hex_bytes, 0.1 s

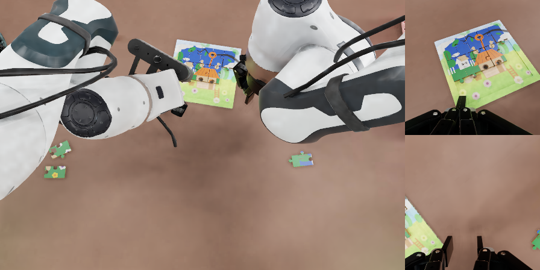R 122 817 350, -1 100 0, 72 1 -69, 38. L -60 846 392, 28 83 48, 84 3 -54, 0. Camera 866, 1 94 33, 100 -1 0

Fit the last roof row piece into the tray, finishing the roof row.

8328FB811803818940937800800800800800800FFA
